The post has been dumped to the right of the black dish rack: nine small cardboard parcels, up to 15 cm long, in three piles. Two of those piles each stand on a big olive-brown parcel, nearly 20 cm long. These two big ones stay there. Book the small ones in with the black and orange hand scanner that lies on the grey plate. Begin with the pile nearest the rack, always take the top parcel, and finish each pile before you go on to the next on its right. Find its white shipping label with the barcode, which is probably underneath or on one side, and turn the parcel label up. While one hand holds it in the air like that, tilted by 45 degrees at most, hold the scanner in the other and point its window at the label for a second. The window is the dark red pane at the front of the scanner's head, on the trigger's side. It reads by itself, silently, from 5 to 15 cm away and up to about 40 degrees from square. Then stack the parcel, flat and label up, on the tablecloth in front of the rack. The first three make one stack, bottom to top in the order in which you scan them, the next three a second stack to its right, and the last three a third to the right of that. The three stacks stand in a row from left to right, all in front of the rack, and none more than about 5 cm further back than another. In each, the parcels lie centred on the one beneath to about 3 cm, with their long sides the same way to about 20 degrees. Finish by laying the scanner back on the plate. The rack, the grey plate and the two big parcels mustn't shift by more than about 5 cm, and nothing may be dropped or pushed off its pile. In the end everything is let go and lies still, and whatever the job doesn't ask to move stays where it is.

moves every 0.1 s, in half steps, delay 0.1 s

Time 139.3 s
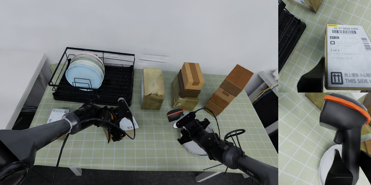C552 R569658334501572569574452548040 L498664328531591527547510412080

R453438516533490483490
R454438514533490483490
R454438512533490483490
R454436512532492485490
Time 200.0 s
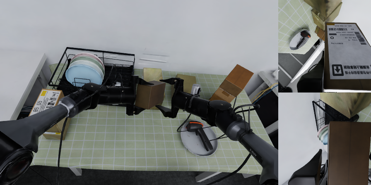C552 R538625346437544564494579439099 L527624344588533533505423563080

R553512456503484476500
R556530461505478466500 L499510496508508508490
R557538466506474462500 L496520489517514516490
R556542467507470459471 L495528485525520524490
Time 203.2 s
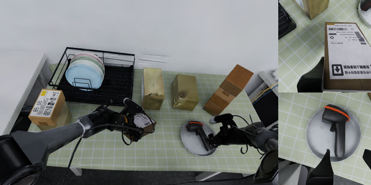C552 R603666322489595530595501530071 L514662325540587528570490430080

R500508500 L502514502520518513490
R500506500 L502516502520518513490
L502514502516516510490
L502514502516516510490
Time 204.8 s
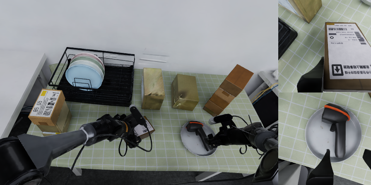C552 R603667322490595530596501529071 L513667325536587534556509418080

hold
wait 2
R496518509
R494538519
R495554523
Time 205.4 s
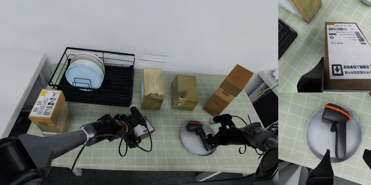C552 R602670323489595530596502528071 L513667325535587534556509418080

R496560526
R497558524
R497556524
R498546520
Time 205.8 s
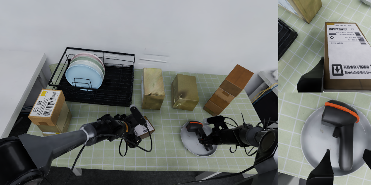C552 R601681327489595530596502528071 L513667325536587534556509418080

R498540516
R498522510
R499510504
R500502502502496500460
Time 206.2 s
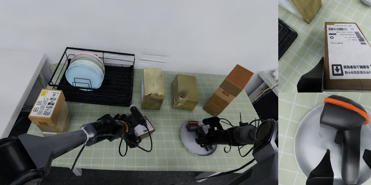C552 R601685329490595530596501528071 L513667325536587534556509418080

R500500500500496500460
R498500500500496500460
R500500500500498500460
R500500500500498500461
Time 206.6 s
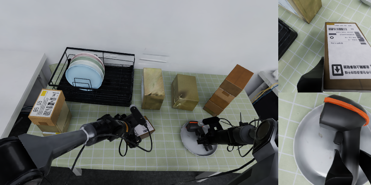C552 R601685329490595530596501529040 L513667325536587534556509418080

R498500500500498500461
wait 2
R500488500
R500476500
R498458500
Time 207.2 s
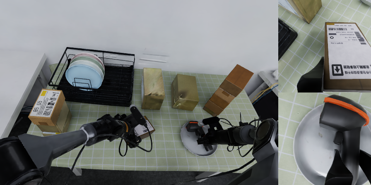C552 R600684328489595529596502530040 L513667325536587534556509418080

R501442504
R489434512512496492490
R478432518520490486490
R463436520527486479490
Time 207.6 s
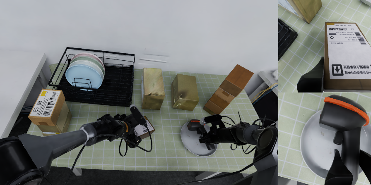C552 R598677328491594532595499532040 L513667325536587534556509418080

R457440519530484476490
R456442521535482473490
R458440523539484472490
R457440525541484472490
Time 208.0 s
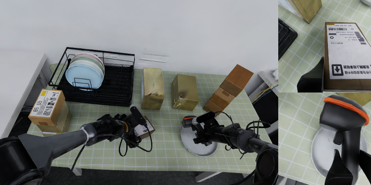C552 R588668330498588547587478544040 L513667325536587534556509418080

R457438525541484472490
R460436524541484474490
R458434521541484474490
R459434520539484474490
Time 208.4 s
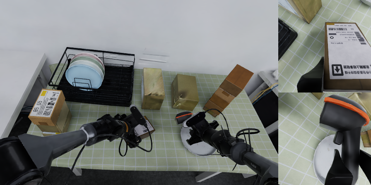C552 R580661332503579561578460549040 L513667325536587534556509418080

R459432520539484474490
R461430518539486474490
R464430515538488478490
R462428512536488477490
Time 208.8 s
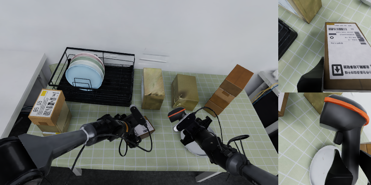C552 R571652333504565576562439549040 L513667325536587534556509418080

R463428510536488477490
R463430508534488477490
R466430507533490479490
R480446508523496487490
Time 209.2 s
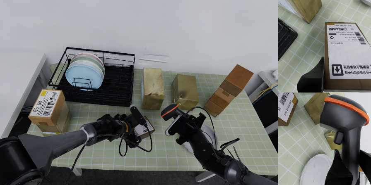C552 R564645334503554584548425546040 L513667325536587534556509418080

R496462507515502495490
R507472508510506502490
R507474508509506504490
R505474507509504504490
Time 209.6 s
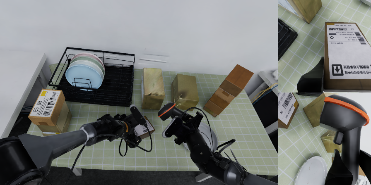C552 R563643334504551586545422544040 L513667325536587534556509418080

R504474509509504504490
R505480507509504504490
R503486507505504503490
R501492504
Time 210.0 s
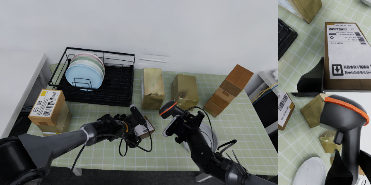C552 R563641334505549587547422541040 L513667325536587534556509418080

R498494502
hold
hold
hold
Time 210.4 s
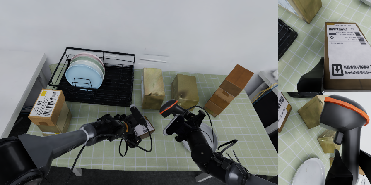C552 R563640335505548588547422540040 L513667325536587534556509418080

hold
R515518499492506507490 L478504505503492495490
R531534501484510515490 L459510511505484487490
R544548497476516523490 L441512516508476481490
